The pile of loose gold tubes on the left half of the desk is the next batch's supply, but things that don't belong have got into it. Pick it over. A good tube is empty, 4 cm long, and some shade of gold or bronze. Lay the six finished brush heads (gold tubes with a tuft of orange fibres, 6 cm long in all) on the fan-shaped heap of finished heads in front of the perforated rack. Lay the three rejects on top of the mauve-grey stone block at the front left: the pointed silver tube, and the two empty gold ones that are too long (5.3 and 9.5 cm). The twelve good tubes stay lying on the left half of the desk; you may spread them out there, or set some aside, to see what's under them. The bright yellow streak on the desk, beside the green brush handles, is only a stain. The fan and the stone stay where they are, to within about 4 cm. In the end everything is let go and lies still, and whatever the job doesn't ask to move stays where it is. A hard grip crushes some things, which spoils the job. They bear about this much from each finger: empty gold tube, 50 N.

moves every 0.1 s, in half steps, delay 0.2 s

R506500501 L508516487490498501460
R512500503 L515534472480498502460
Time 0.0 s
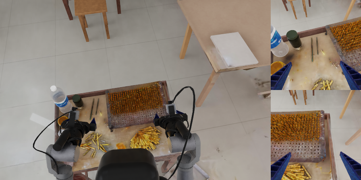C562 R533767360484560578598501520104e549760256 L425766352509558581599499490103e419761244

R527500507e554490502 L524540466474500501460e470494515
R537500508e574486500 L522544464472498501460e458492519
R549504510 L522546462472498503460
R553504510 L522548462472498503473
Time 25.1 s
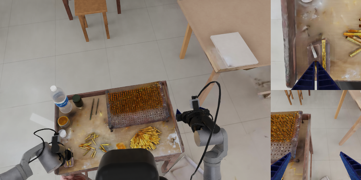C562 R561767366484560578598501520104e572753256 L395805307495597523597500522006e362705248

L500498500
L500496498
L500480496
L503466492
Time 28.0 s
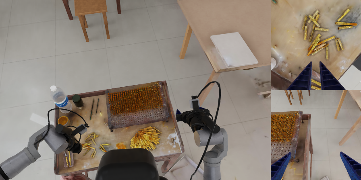C562 R561767366484560578598501520104e572753256 L416797322517597517569500428018e366710263

L512504515502518500500
L513506510498516500500
L513510512498522500500
L515510512500520500500
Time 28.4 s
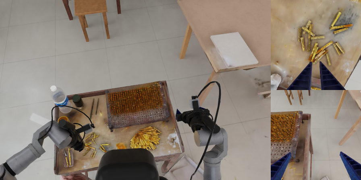C562 R561767366484560578598501520104e572753256 L420798326521597513552500414018e370715267

L507506505500512500500
L508506503500510500500
L506510505500512500500
L507510505500514500500
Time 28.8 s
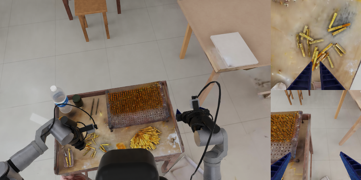C562 R561767366484560578598501520104e572753256 L422800327523597511542500409018e372716270

L506510503500512500500
L508510503500512500500
L506508503500510500500
L504504502
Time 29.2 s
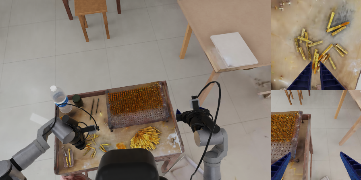C562 R561767366484560578598501520104e572753256 L423802328523597509533501406018e373718271

hold
hold
hold
L506514501
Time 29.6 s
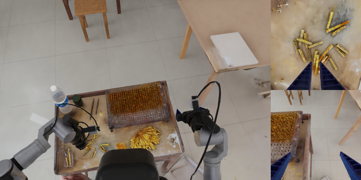C562 R561767366484560578598501520104e572753256 L423803328523597508531501405018e373718272

L510530499
L510536499
L508538499
L506532501
L504528498
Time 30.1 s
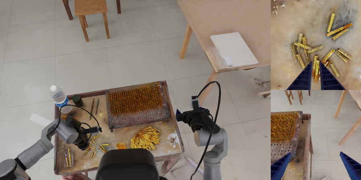C562 R561767366484560578598501520104e572753256 L426808329524597509531501405018e375721272

L502520498
L500516498
L498508500498500500488
L498504498498500500488
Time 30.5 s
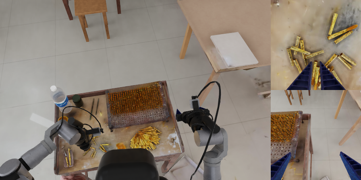C562 R561767366484560578598501520104e572753256 L427812329524597508531501405018e377724273

hold
hold
L500488498
L500478498
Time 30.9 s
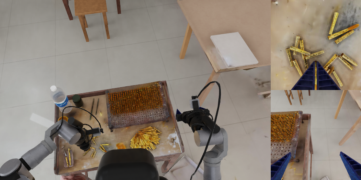C562 R561767366484560578598501520104e572753256 L427813329524597508531500405006e377724273

L500460502502500500506
L500450504
L502448504
L502452504
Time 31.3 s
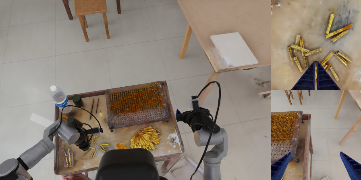C562 R561767366484560578598501520104e572753256 L426808328524597507531500405006e376722273

L502470504
L500490504
hold
hold
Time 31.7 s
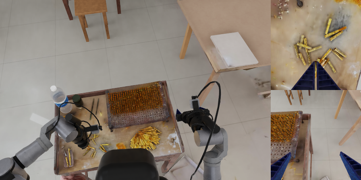C562 R561767366484560578598501520104e572753256 L427801329524597508530500405006e374718274

L520492502498496500500
L540488503498492498500
L560490507500492498500
L564496503498490500500
L570496504498492498500
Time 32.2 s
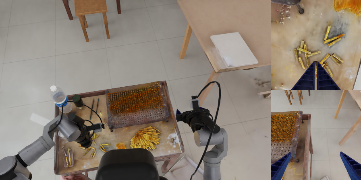C562 R561767366484560578598501520104e572753256 L432799330524597508535499406006e377720276

L568498506498492498500
L566500505498490500500
L566500505498490500500
L566500505498490498500
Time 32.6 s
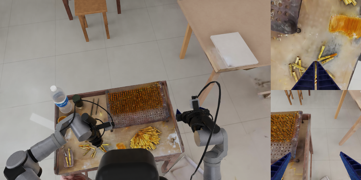C562 R561767366484560578598501520104e572753256 L446799330525597508542497409006e384724282

L566500507498490498500e550528522
L566502505498490500500e554528520
L568500508500488498500
L566500507500490498500
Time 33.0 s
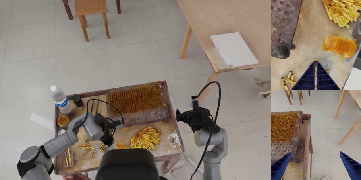C562 R561767366484560578598501520104e572753256 L460799331525596509549495413006e394729287

L566504505498490500500
L566504505498490500500
L566504505498490500500
L564504507498490500500
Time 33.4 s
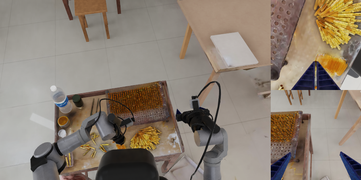C562 R561767366484560578598501520104e572753256 L475799333526596510556494417006e405732292

L564504507498490500500
L564506505498488500500
L564508505498488500500
L564510507498490500500
